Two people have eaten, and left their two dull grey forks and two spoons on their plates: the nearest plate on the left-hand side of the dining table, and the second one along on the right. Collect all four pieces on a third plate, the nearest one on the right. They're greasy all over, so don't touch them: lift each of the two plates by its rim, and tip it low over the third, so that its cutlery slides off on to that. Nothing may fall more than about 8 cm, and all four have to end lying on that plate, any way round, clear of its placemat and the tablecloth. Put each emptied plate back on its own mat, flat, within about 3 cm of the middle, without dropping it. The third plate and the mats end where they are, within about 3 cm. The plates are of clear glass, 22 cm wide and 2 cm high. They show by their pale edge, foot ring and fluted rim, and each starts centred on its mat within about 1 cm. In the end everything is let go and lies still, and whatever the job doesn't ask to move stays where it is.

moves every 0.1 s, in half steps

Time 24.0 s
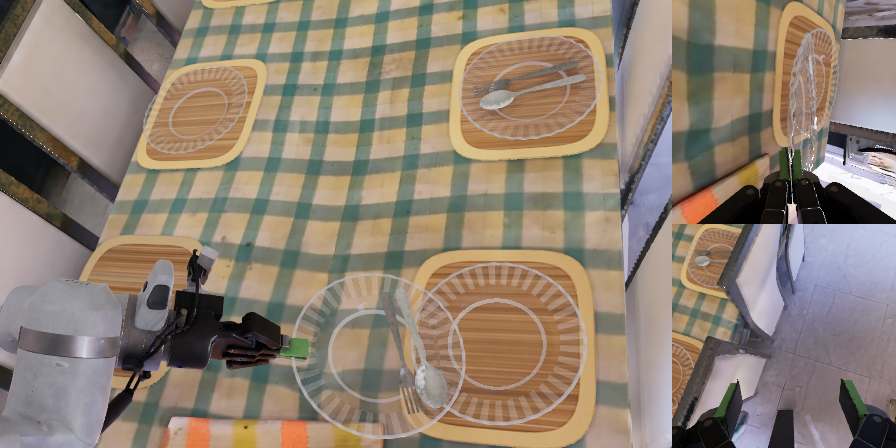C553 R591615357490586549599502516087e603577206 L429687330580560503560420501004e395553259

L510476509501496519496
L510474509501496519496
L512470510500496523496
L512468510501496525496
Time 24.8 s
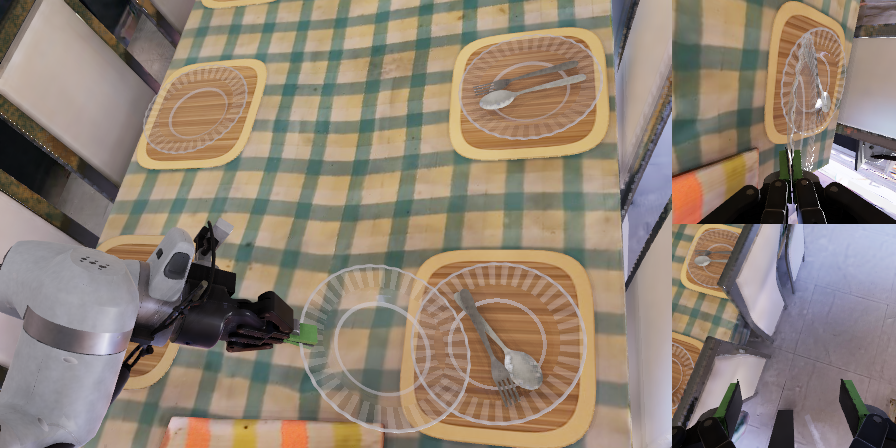C553 R591615357490586549599502516087e603577206 L435679330568573502573432503004e407549244

L515464513502496530496
L515466513504496532496
L508476515504496524496
L502484515506496516496
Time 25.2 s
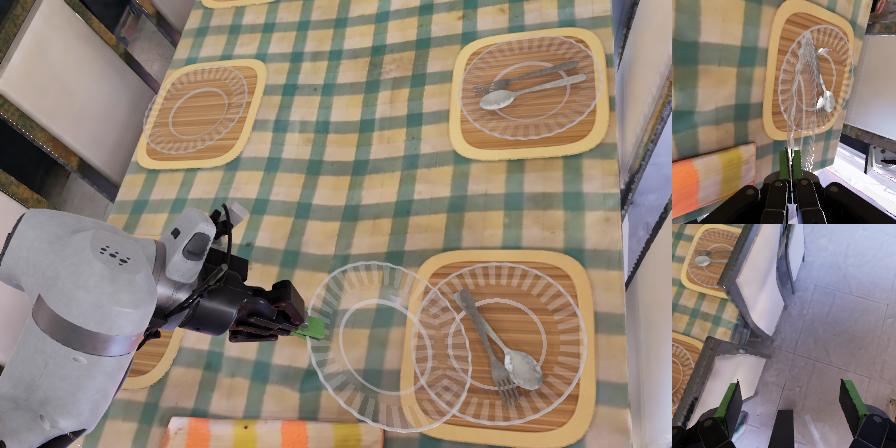C553 R591615357490586549599502516087e603577206 L439673330559581501581441504004e412549235

L493494517506496510496
L489500518506496508496
L490500520504496507496
L492500521505498505496
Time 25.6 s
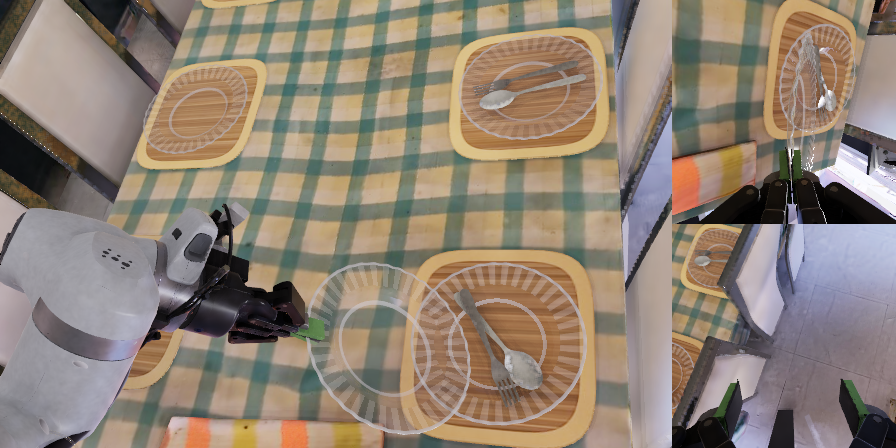C553 R591615357490586549599502516087e603577206 L439673329558582501582442504004e413549233

L492498521505498505496
L494498523505498505496
L494498523505498505496
L494498523505496505496
L494496523505496505496
L494496523505496505496
L494496523505496505496
L471494521505498505496
L449492519505498505496
L422490520505496504496
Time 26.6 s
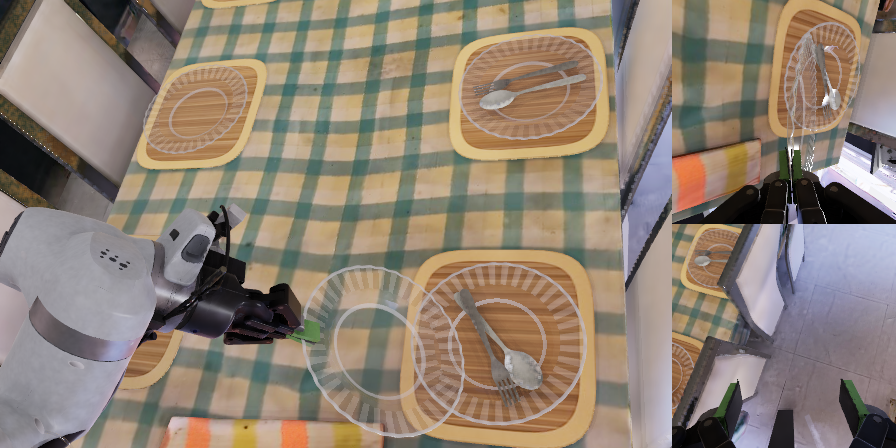C553 R591615357490586549599502516087e603577206 L436674329556583500583444504004e413549233

L402486516506496500496
L420486517506498500496
L417486514507500498496
L415488516507500498496
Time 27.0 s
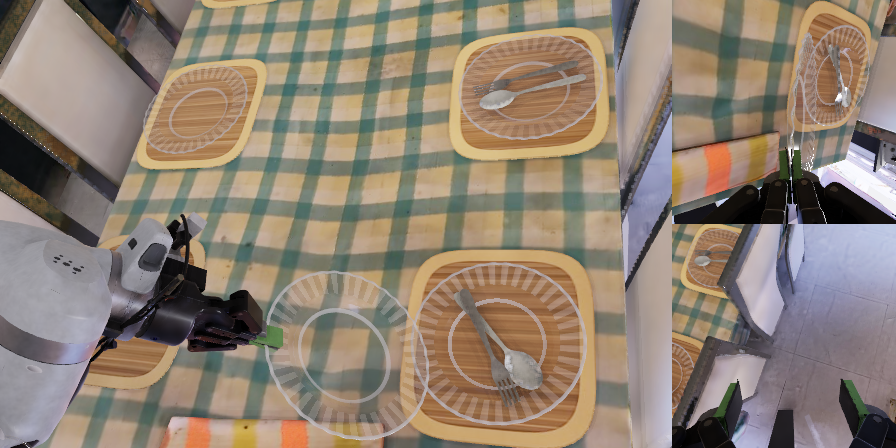C553 R591615357490586549599502516087e603577206 L424673328557582501582443505004e412549234

L425490516507502496496
L413494521508496494496
L408498524507494490496
L403504527507492490496
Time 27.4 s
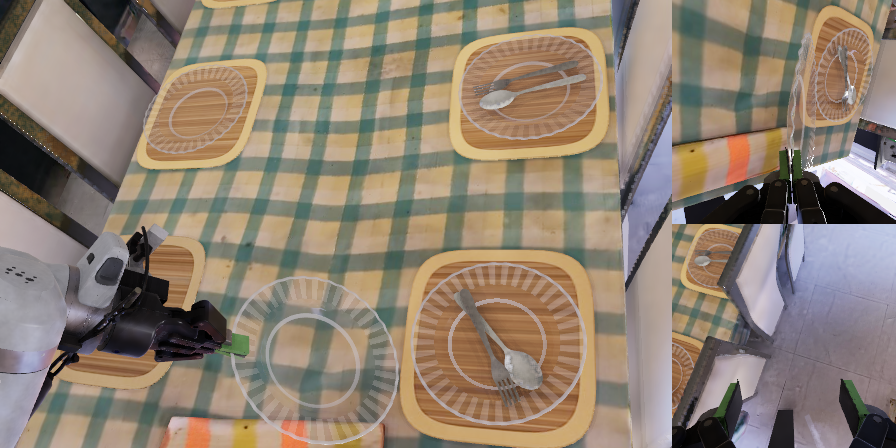C553 R591615357490586549599502516087e603577206 L413672327559581504580441507004e410549234

L396512531506486485496
L392518536505480483496
L391522540505476481496
L391526542506470479496
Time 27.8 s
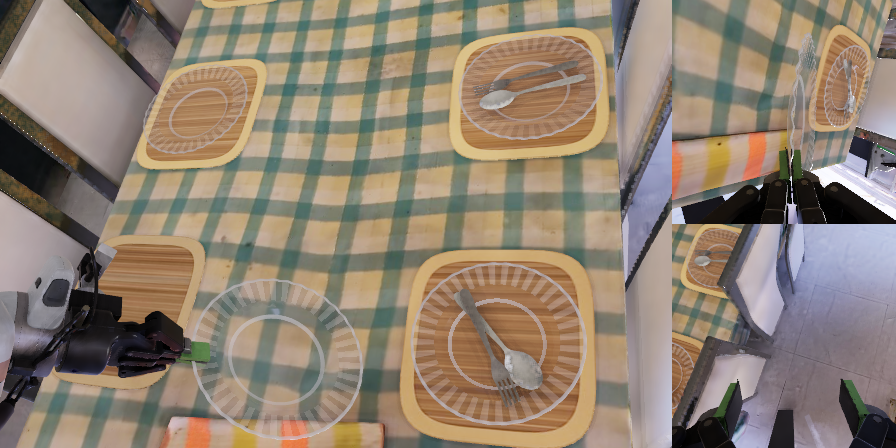C553 R591615357490586549599502516087e603577206 L399673327563577512575436514004e405549238

L390528544508466477496
L404526546508468477496
L404526548511464476496
L401528549513460477496
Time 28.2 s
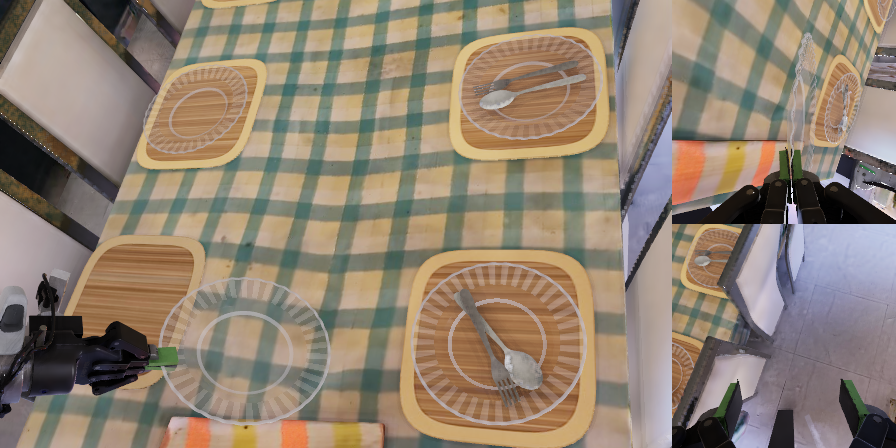C553 R591615357490586549599502516087e603577206 L388676328567571522567430524004e399549243

L415524545511468482496
L409528543513464483496
L403530544513460483496
L418526540513466485496
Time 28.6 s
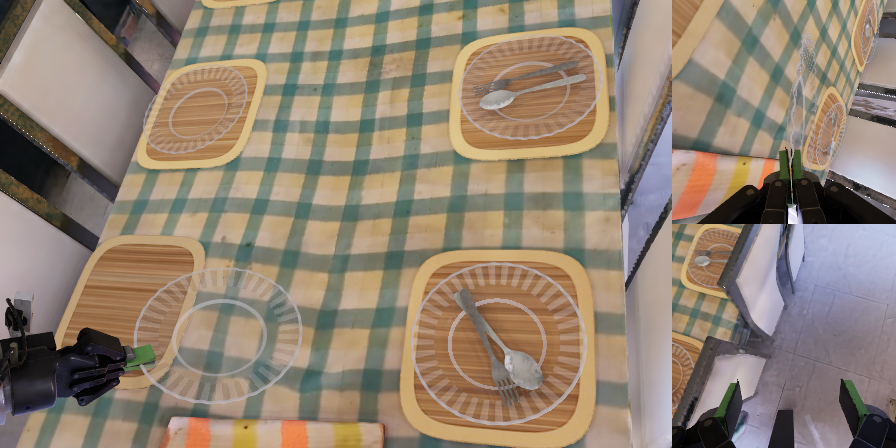C553 R591615357490586549599502516087e603577206 L376678331567563539554422533004e391550247

L409532537512464487496
L402534539512458487496
L392538545514452487496
L386542543513448489496
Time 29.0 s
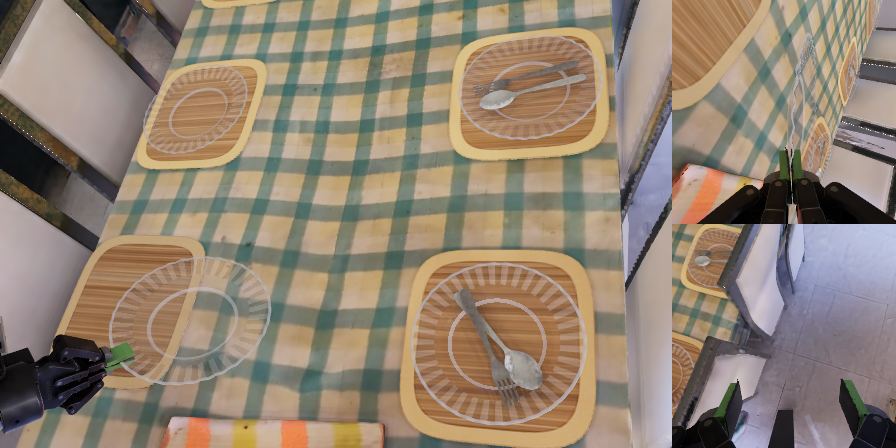C553 R591615357490586549599502516087e603577206 L366680334562556555541417538004e386552250

L384548543512446493496
L387550541510446494496
L391552540507448498496
L396552539504450499496
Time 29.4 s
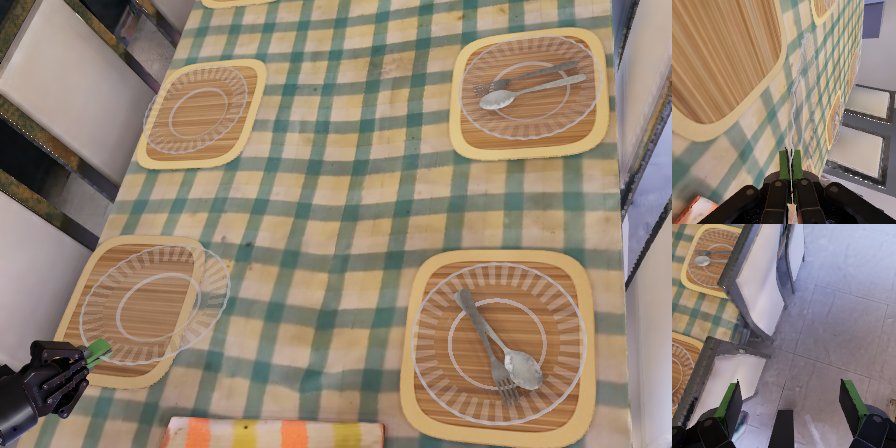C553 R591615357490586549599502516087e603577206 L355682338549550571528414542004e381553252

L398552538502452499496
L402552537502452501496
L407556536502454501496
L411562536501456502496
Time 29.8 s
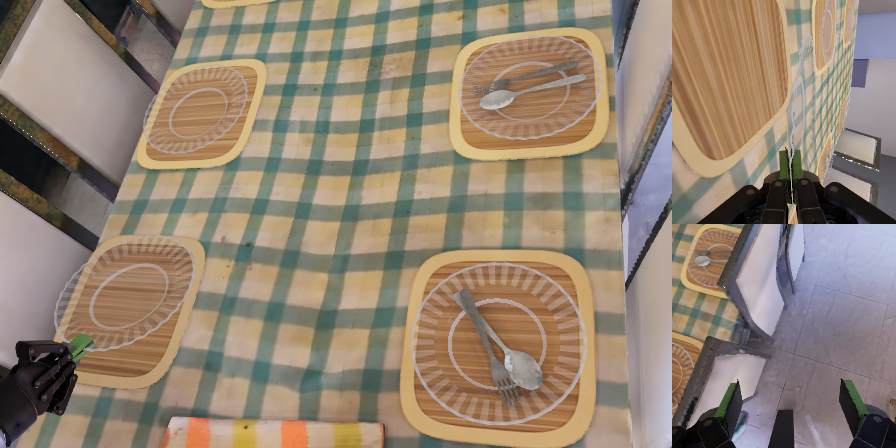C553 R591615357490586549599502516087e603577206 L344685343532547582516412544004e377555255

L427576532499464502496
L440588529498470501496
L457578521496482501496
L469582516495488503496
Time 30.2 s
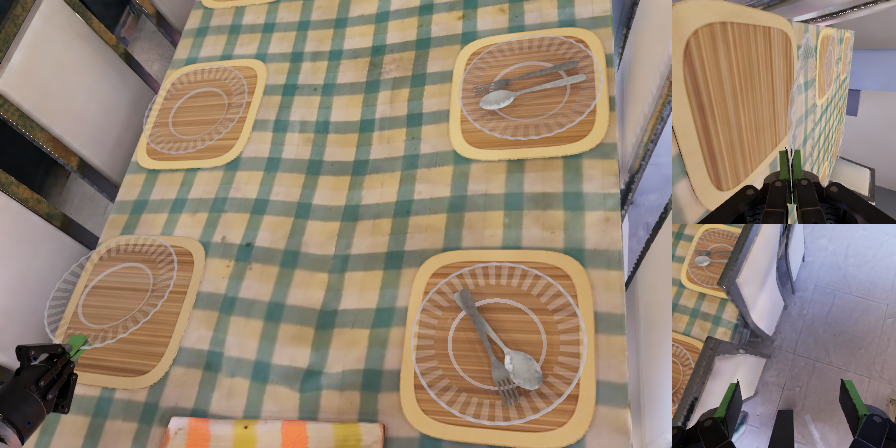C553 R591615357490586549599502516087e603577206 L336692347519545587508411544004e372559260

L476578512495494503496
L481568509495494503496
L483566508495496503496
L485560508495496503496
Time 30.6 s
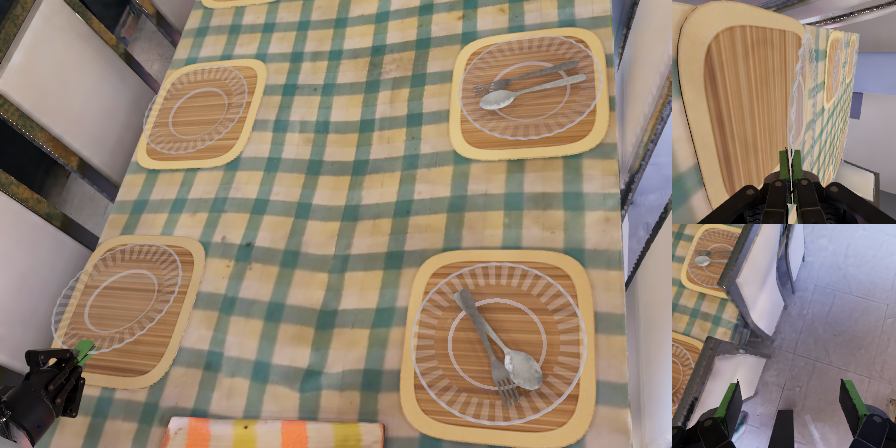C553 R591615357490586549599502516087e603577206 L335697347518546587508411545004e368562263

L485558508
L485550508
L487550509
L487550509
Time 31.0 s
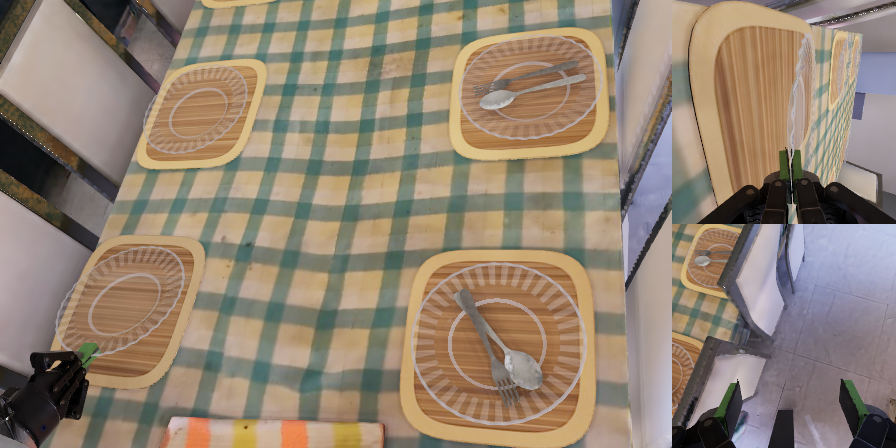C553 R591615357490586549599502516087e603577206 L335700347518546587508411546004e367563264

L488552507
L490550507
L490546507498496501514
L490542506498496501505
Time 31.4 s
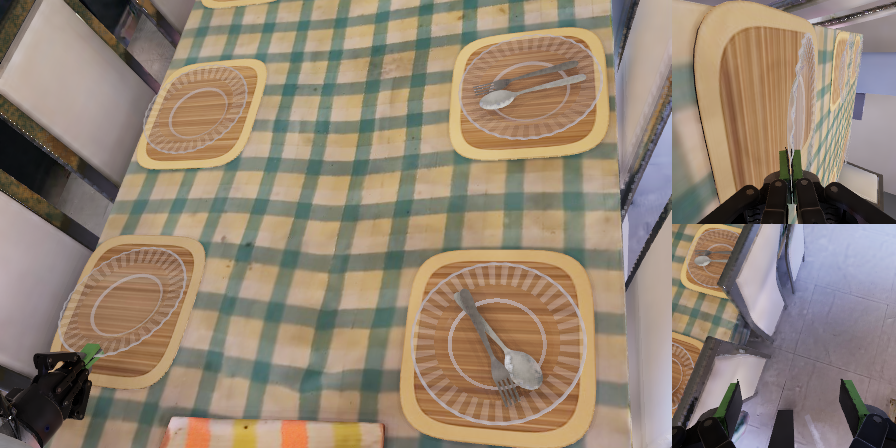C553 R591615357490586549599502516087e603577206 L335701348518546587508411545009e365564265

L489540503497496503520
L490542499495496503511
L490544497495498503528
L489544495495498503518
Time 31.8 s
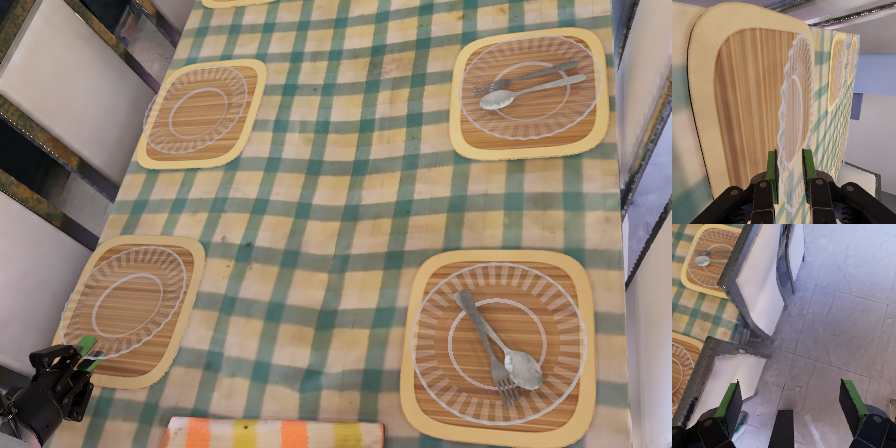C553 R591615357490586549599502516087e603577206 L335701348518545588508411544024e365564265

L490546493495498503515
L490546493493496502500
L490548493493496502500
L490548493493496502500
L490548493493496502500
L490548493493496502500
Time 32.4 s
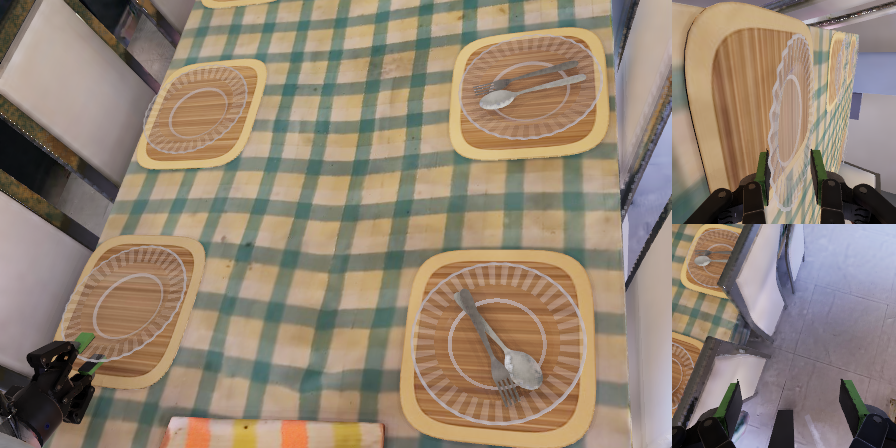C553 R591615357490586549599502516087e603577206 L335701348518545588508411544039e365565265

L490548493493496502500
L490544493493498502500
L493536496494498500500
L494522498
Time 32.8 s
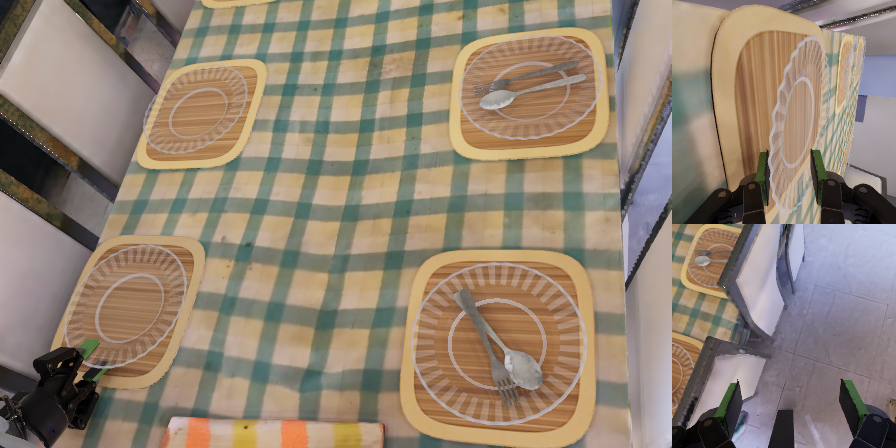C553 R591615357490586549599502516087e603577206 L334706347516546587508411546039e363567267

L496512501
L498506499
hold
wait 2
L498500485
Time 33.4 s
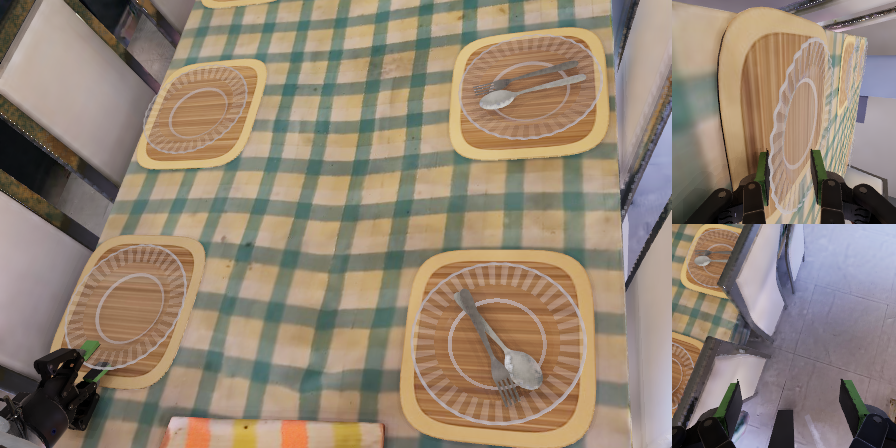C553 R591615357490586549599502516087e603577206 L333706347516547587508412546039e362567267

L495496472
L493488450
L494480432
L513456423500506500500
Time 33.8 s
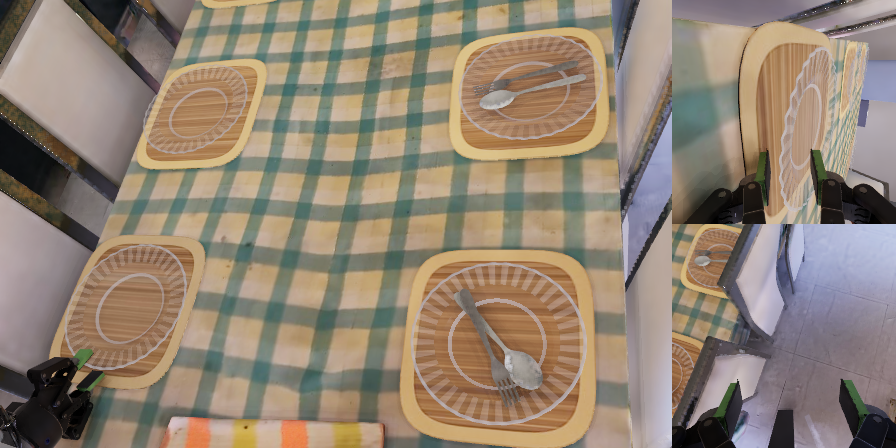C553 R591615357490586549599502516087e603577206 L330707343515548587507412547039e362566265

L531428419500508500500
L565404445500512500500
L594390468501514498500
L614404494499516498500
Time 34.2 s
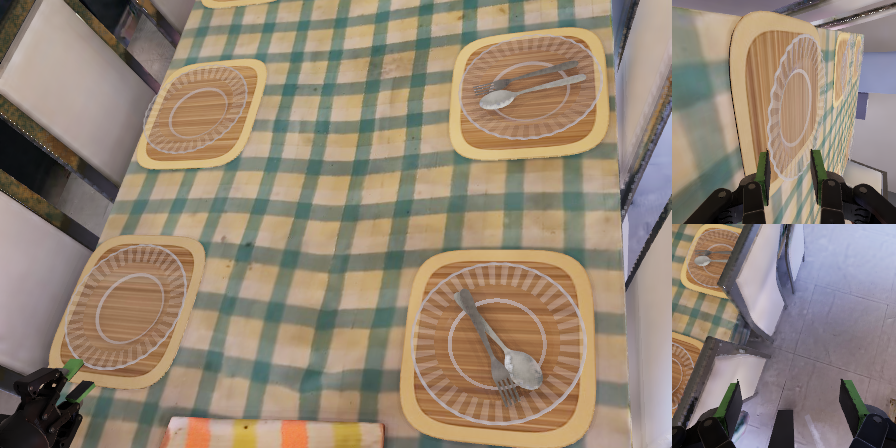C553 R591615357490586549599502516087e603577206 L334698338517547587510412546039e367561259

L623424512499516496500
L616448516497516497500
L609466520495514496500
L601474524495510496500
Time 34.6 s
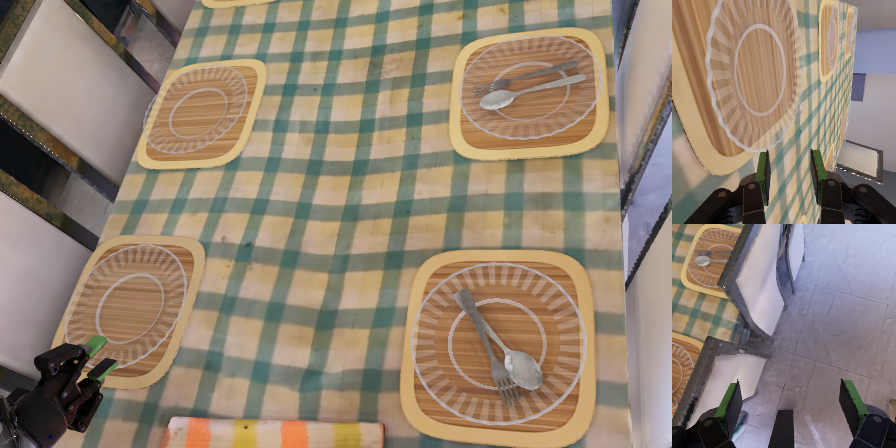C553 R591615357490586549599502516087e603577206 L349691342525546585514411544039e377556256

L596478527495508496500
L598480529495510496500
L599480532496510499500
L599480532496510499500
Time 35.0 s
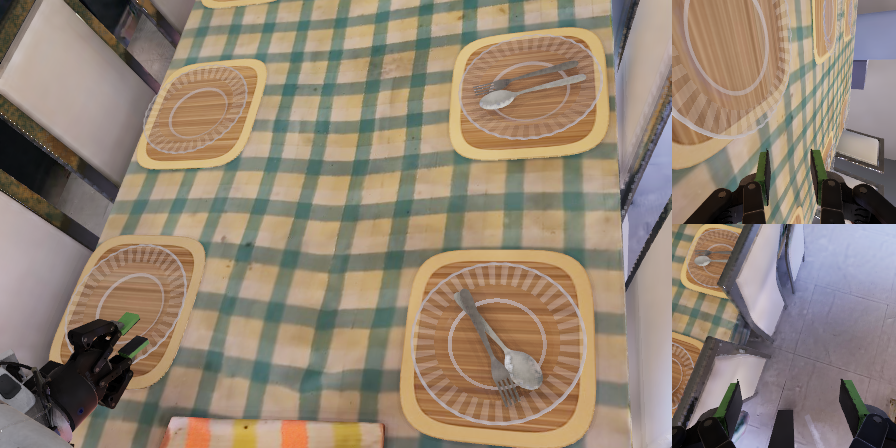C553 R591615357490586549599502516087e603577206 L362690349530546584516411543039e381555258

L579482522496508499500
L580482520496508499500
L578484524496508499500
L585484530496508501500
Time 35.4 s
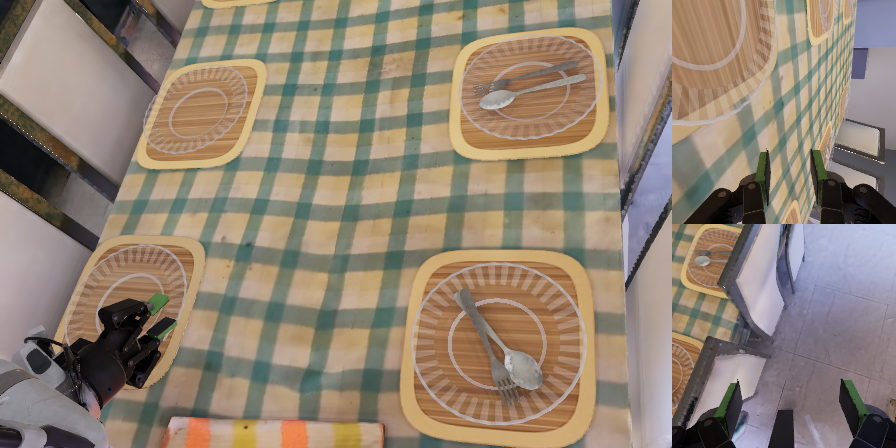C553 R591615357490586549599502516087e603577206 L374690355534546582517411543039e384555260

L572484524496508501500
L573484529498508501500
L572486532498508501500
L580488539498510501500
